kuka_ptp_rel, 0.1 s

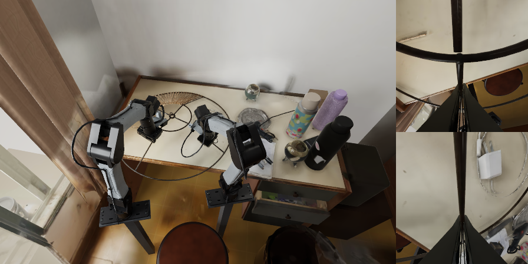R joints 15 78 46 -41 10 -29, 272 -188 60, 31 -10 -94, 62 -73 28, 6. L joints -26 100 77 -62 1 16, 298 82 88, 6 -5 -100, -66 -75 0, 6. Camera -388 -13 969, 62 -11 -78, -17 -98 0

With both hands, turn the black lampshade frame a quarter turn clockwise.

R: PTP_REL {A1 4.41, A2 0.82, A3 0.79, A4 -2.42, A5 1.79, A6 8.43}
R: GRIP(0.0)
L: PTP_REL {A1 1.83, A2 1.69, A3 1.98, A4 -0.74, A5 0.82, A6 5.68}
L: GRIP(0.0)
